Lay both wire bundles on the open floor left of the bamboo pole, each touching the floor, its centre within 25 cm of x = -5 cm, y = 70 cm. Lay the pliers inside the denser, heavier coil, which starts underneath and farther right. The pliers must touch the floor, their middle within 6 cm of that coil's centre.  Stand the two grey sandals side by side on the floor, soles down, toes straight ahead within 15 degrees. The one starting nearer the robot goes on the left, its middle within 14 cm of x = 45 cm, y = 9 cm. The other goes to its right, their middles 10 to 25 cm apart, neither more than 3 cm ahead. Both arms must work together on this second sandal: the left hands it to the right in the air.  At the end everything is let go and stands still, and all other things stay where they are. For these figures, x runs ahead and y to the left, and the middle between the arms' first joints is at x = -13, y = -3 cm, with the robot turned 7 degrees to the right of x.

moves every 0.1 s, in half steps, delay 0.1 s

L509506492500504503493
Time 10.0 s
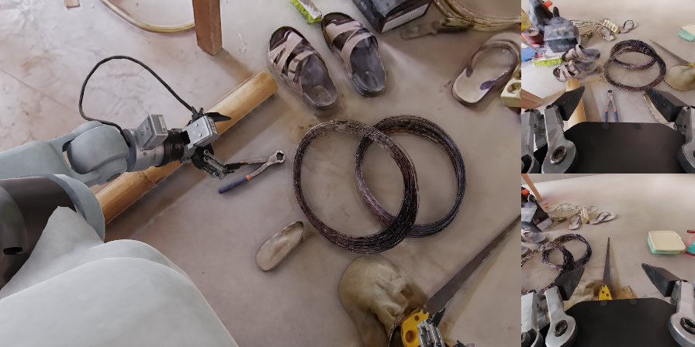C573 R592745253558558557572497430102e496686135 L487743342577557529536499407101e366659271

L517510485500508503493
L541522468499518507488
L558534454500528513492
L577540439500536516488
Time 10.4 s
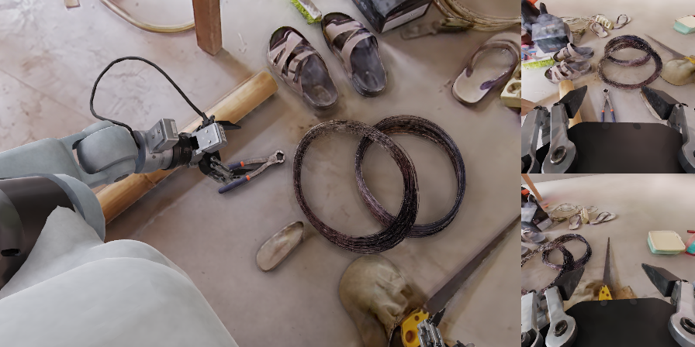C573 R592745253558558557572497430102e496686135 L492747338576561522527501404091e368661277

L588548429499540517492
L593550426499542517488
L593550426499542517492
L593550426501542518488
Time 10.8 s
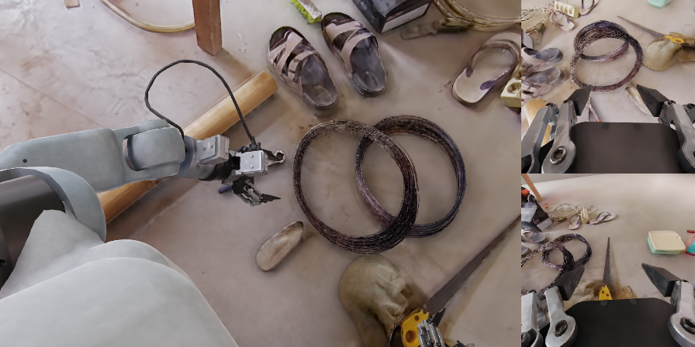C573 R592745253558558557572497430102e496686135 L509757324570571500499502400078e378670294

L594550427501544518492
L589554433500538516495
L585558442500534513500
L566560453498524512500
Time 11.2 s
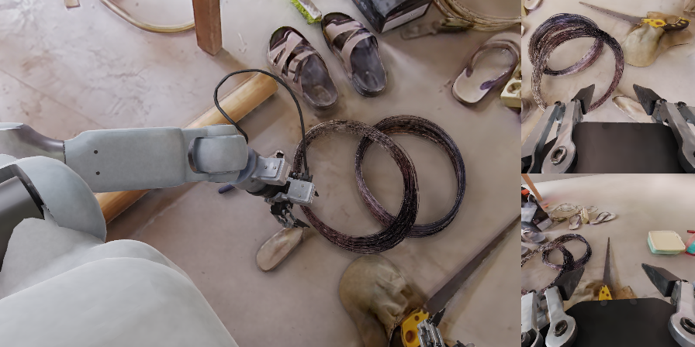C573 R592745253558558557572497430102e496686135 L526768309558579482470500405069e396681307

L552556473501514508500
L528546484499506504500
L516532490
L504516501
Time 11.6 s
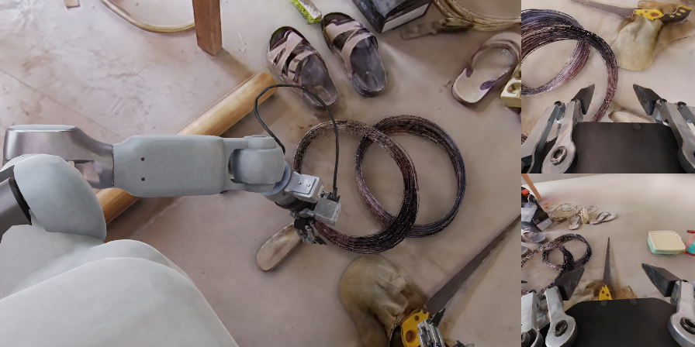C573 R592745253558558557572497430102e496686135 L535778303553581476461498408069e410688310

L503504500
hold
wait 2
L507508498
L512518494
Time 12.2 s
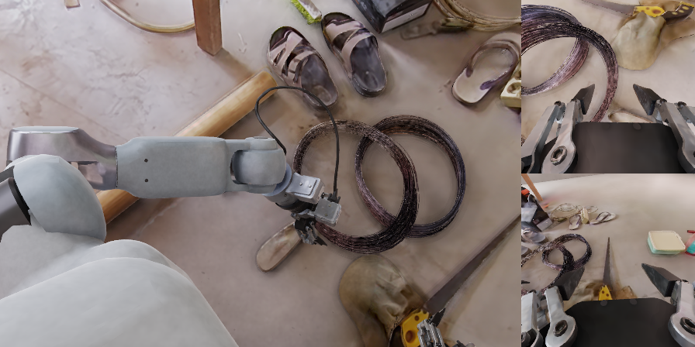C573 R592745253558558557572497430102e496686135 L536779303553582476461498408069e412689309

L524538486503498500500
L532554482
L536560475
L535562485
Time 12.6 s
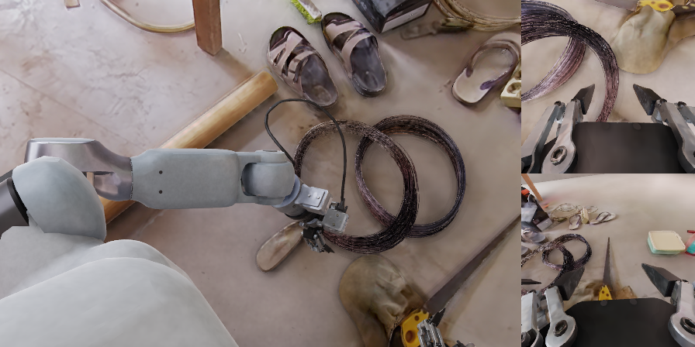C573 R592745253558558557572497430102e496686135 L541787300553581477462499408069e417693306

L529550490
L521540493
L511526499
L508516499
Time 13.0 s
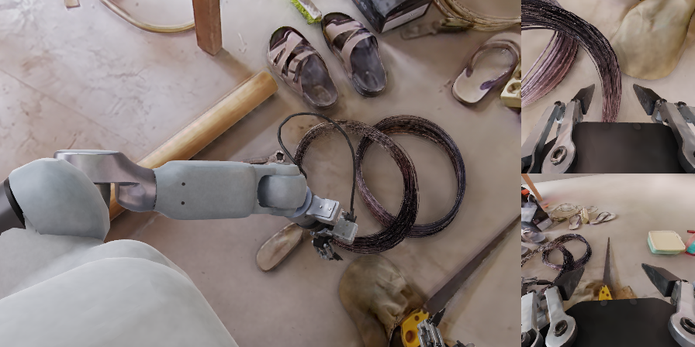C573 R592745253558558557572497430102e496686135 L547796297553582477462499408069e425696303

L503508503500498500460
L503502500500498500460
L500500500500500500460
L500500500500500500460
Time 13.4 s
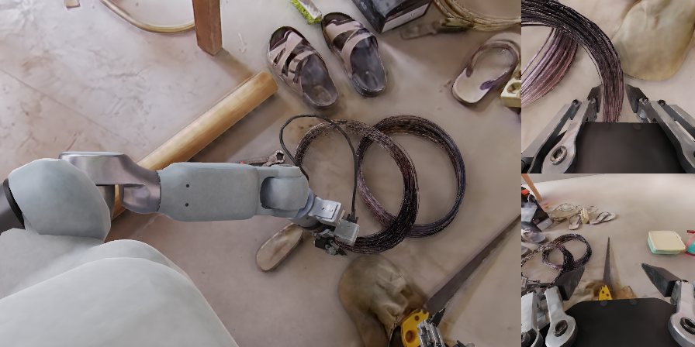C573 R592745253558558557572497430102e496686135 L548797297553582478463499407037e427697302

L498500499500500500467
L497500497500500500467
L498500499500500500467
L498500499
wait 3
L500492500
L500482500
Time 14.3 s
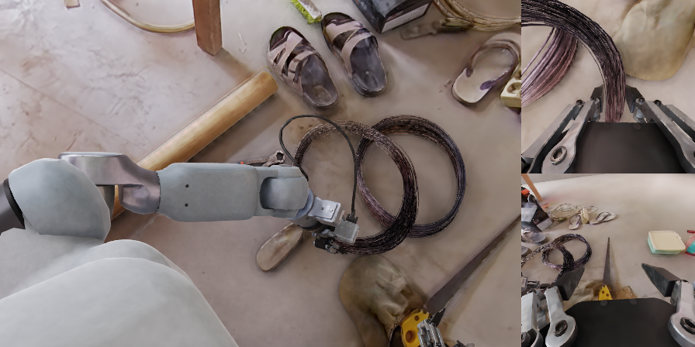C573 R592745253558558557572497430102e496686135 L547797297553582478463499407033e426697302

L502454501
L503430503
L499408504
L490398502
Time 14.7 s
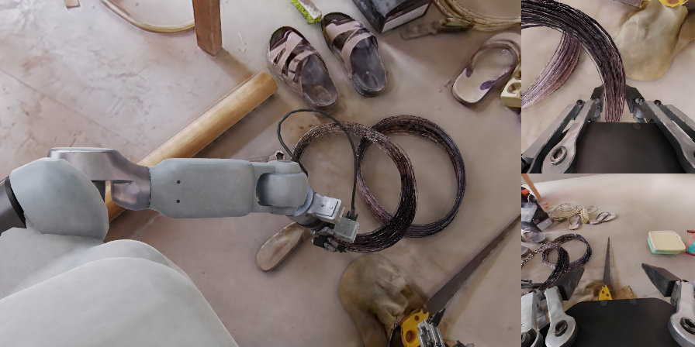C573 R592745253558558557572497430102e496686135 L545789297552583478463498407033e422695304

L481396505
L478398505
L485424503
L496448502
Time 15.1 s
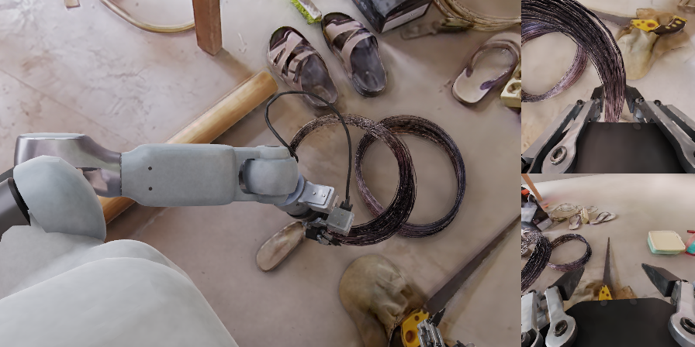C573 R592745253558558557572497430102e496686135 L540771298552582478463499407032e413690308

L502472501
L503486505
L505492504
L505494504
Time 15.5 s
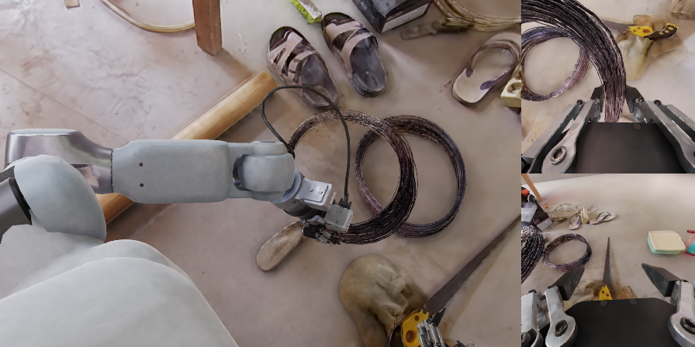C573 R592745253558558557572497430102e496686135 L539767298553582478463499407032e410689309

L506494502
L505494504
L505494504
L505496504
L503498503
hold
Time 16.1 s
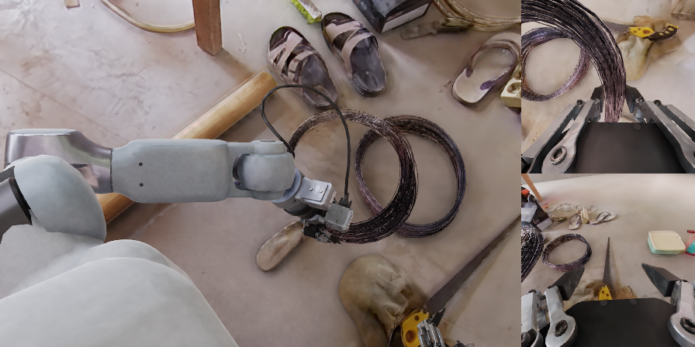C573 R592745253558558557572497430102e496686135 L539766298553582478463499407032e410689309

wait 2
L491492505500496500490
L481486511500492500490
L454474525500480500490
L433462533500470500490
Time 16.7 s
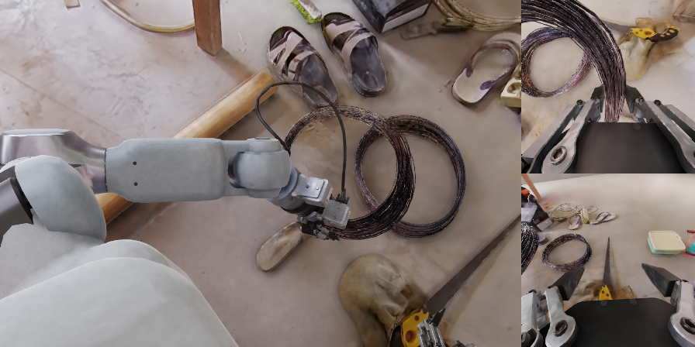C573 R592745253558558557572497430102e496686135 L537764300555581480467499406032e406687307

L408462547500464500490
L398462554500462500490
L386476565500462503490
L385486570500462503490e409434450
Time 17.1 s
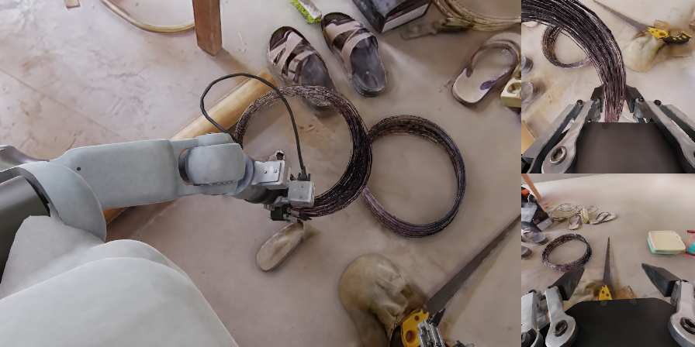C573 R592745253558558557572497430102e496686135 L519757311558581494492499400032e389680297

L383494573502464501490e418430452
L381498571502466501490
L380498570500464503490
L381498571500464503490
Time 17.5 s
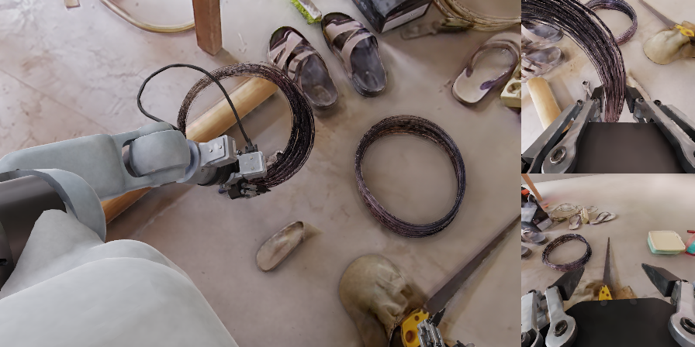C573 R592745253558558557572497430102e496686135 L497755325558581509518499402032e374668286

L379500562500466503490e454436448
L374504548499466504490e458432451
L365510525498470506490
L360512511496472505490
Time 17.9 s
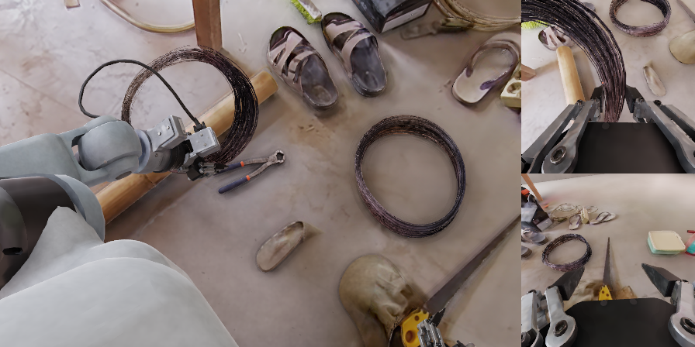C573 R592745253558558557572497430102e496686135 L474754336554581522541498409032e365656273

L356518500495472506490
L357518496494472508490
L355516492494472508490e485432445
L357516493495474506490e489436450
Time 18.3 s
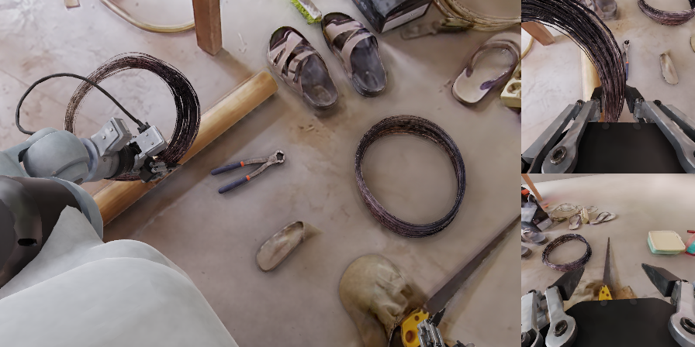C573 R592745253558558557572497430102e496686135 L448756336547583529558496419032e361645258

L353518492494474508490
L354518491494474508490
L354516493495474506490
L353516492495472506490
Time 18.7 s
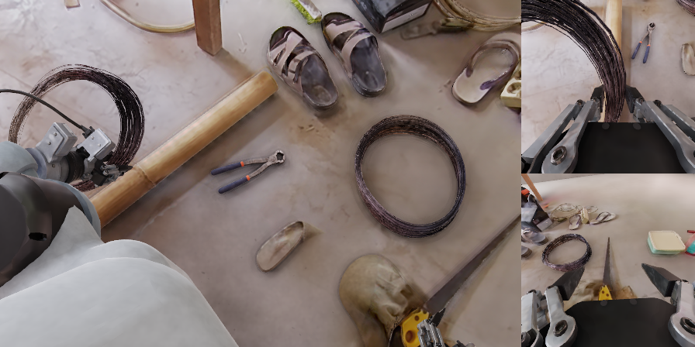C573 R592745253558558557572497430102e496686135 L422758335539585534572495430032e360635249

L351516491494472508490
L354514491494472508490e498468486
L359518494495474506490e497476497
L360526493494476508490
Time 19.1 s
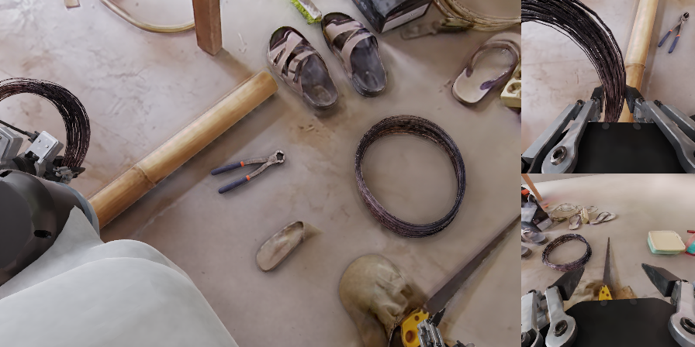C573 R592745253558558557572497430102e496686135 L395761334530587538584494446032e361631244

L380544499495478506490
L398558506496480505490
L428576509499486502490
L443588511499490502490
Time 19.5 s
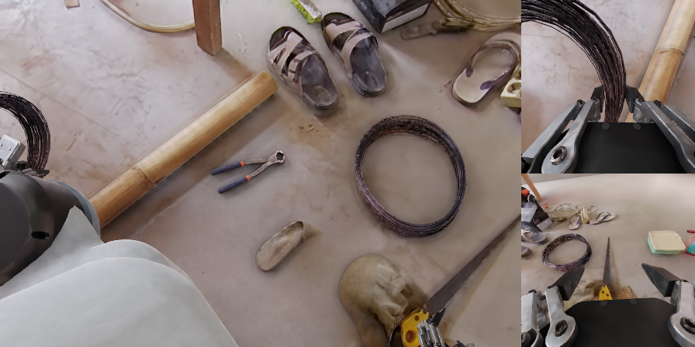C573 R592745253558558557572497430102e496686135 L375770335523589540591496458032e361635246

L462592503497492503490e507564539
L470588502497494503490e511560537
L483580496
L487574494
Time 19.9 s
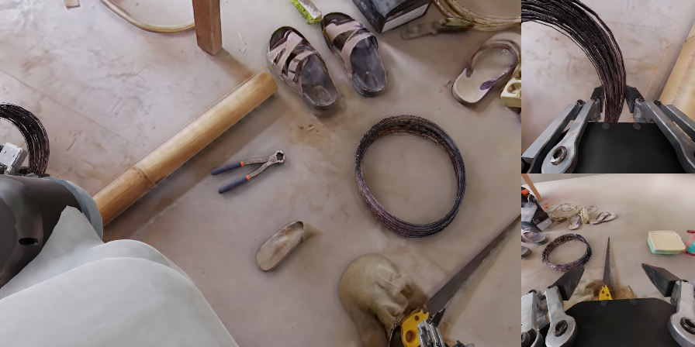C573 R592745253558558557572497430102e496686135 L369787338521589541592496462032e363647252

L490558490
L490546490
L489530491
L491518492
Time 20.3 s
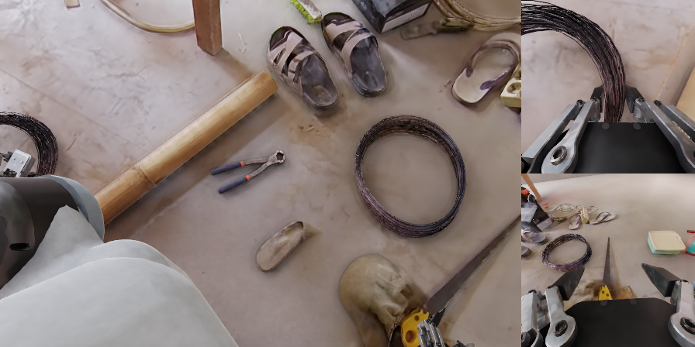C573 R592745253558558557572497430102e496686135 L369797338520589541593496463032e366656256

L492508491499500502530
L493504492499500502530
L493504492497500500527
L493504492497500500510
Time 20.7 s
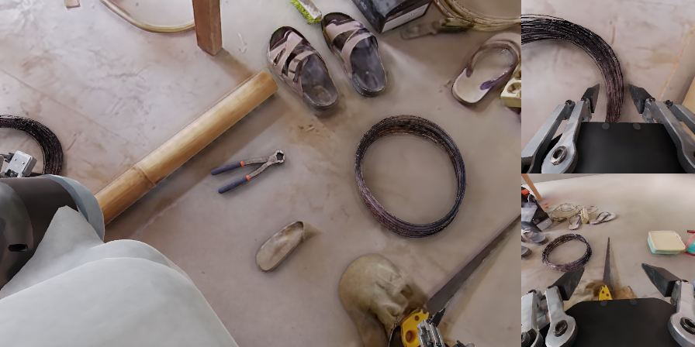C573 R592745253558558557572497430102e496686135 L368798338520589541593496463056e367657256

L493504492
L496502492
L498502493
L498500496
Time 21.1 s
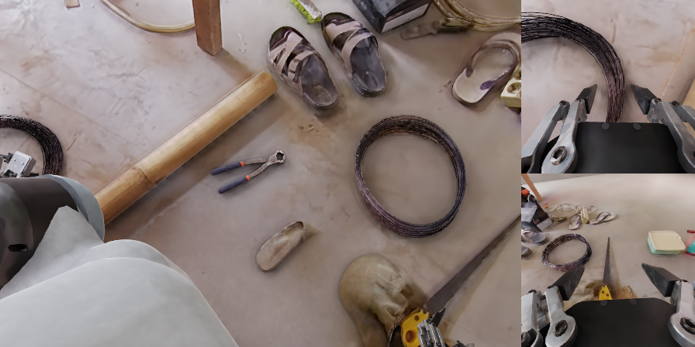C573 R592745253558558557572497430102e496686135 L368798337520589540593496463061e366657257

L498500496
hold
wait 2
L498490496
L498480493
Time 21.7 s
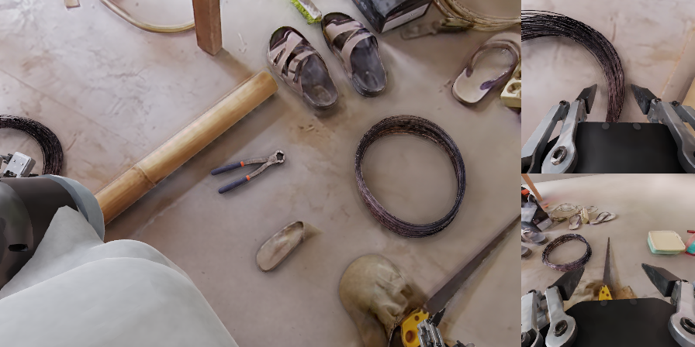C573 R592745253558558557572497430102e496686135 L368798337520589540593496463061e366656256

L494454488
L493434484
L509426482502506501500
L532424485503514500500
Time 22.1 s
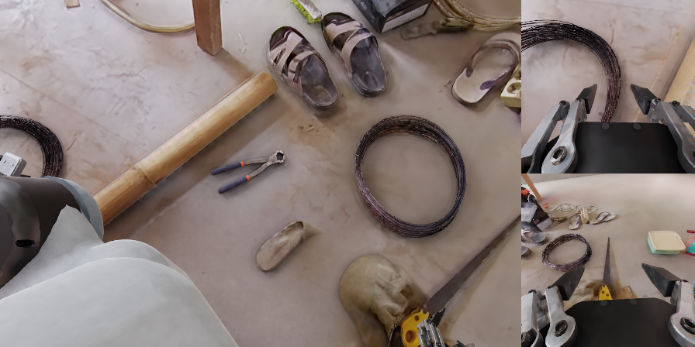C573 R592745253558558557572497430102e496686135 L367789333520590539593496462061e364648252

L576436492503524497500
L601450496503532497500
L627464502501538496500
L633472504501540496500
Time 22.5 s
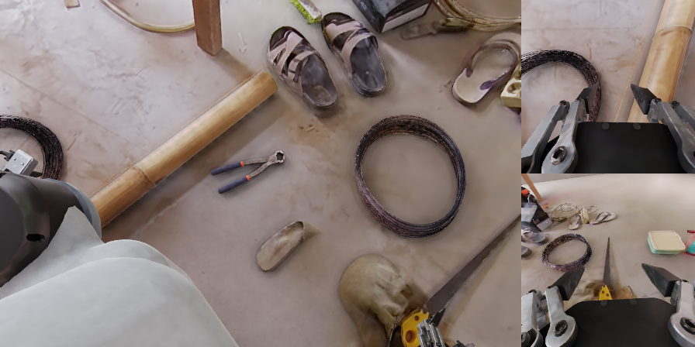C573 R592745253558558557572497430102e496686135 L381778331528589536584495447061e361638250

L638478503502540494500
L636482499502540494500
L636484499501540496500
L640486504504540495500
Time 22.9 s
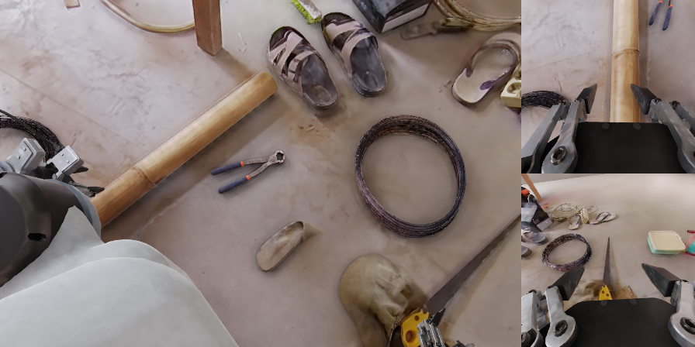C573 R592745253558558557572497430102e496686135 L407774331539588526566493425061e359637259

L643486504504542495500
L641486500502540494500
L641486503502540494500
L641488500502540494500
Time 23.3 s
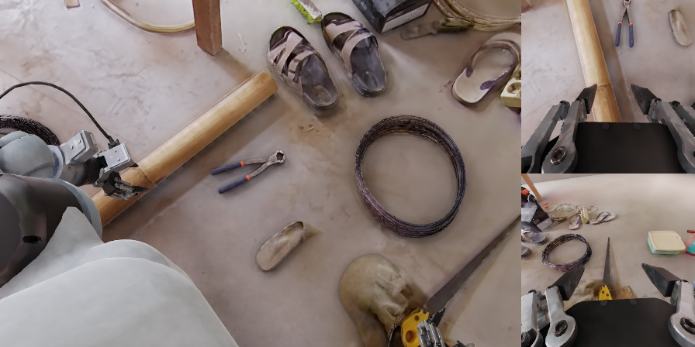C573 R592745253558558557572497430102e496686135 L434772331547587515542493409061e359640273

L642488501502542494500
L641490500502542494500
L638492503502540494500
L638496503501540496500
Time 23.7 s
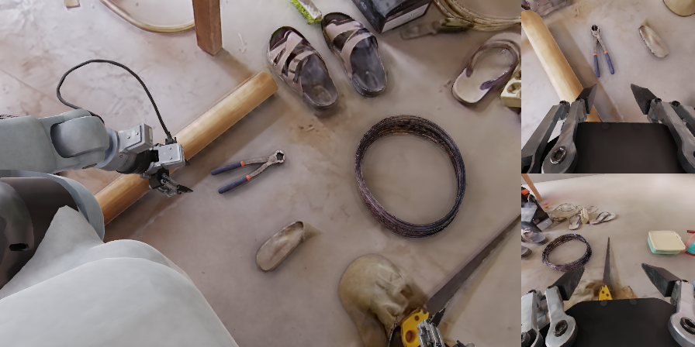C573 R592745253558558557572497430102e496686135 L461770331552585501513493401061e364649291

L637498505501542496500
L637496505502540494500
L636496506504540495500
L636498506504540495500
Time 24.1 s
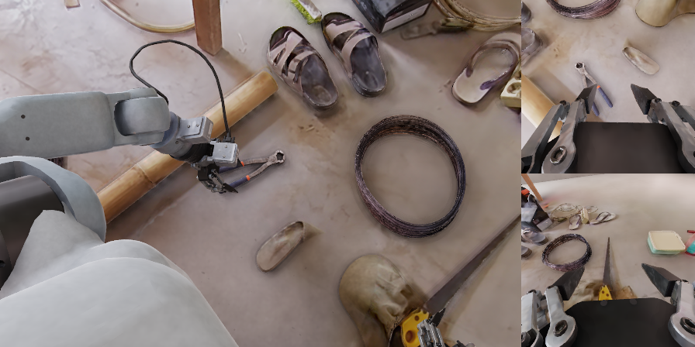C573 R592745253558558557572497430102e496686135 L488770330552584485484493402061e378660310

L639496512504538495496
L639498509502538494500
L639500509502540494500
L638502510502538494500
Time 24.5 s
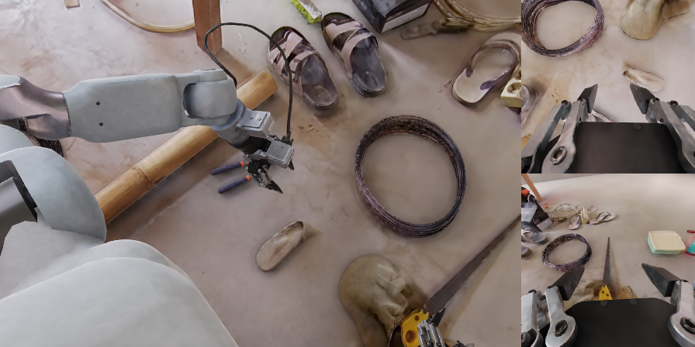C573 R592745253558558557572497430102e496686135 L514771329548583471456494410058e400673322

L639504512502538494500
L636508512504538495500
L626516512503534497500
L617522507503530497500
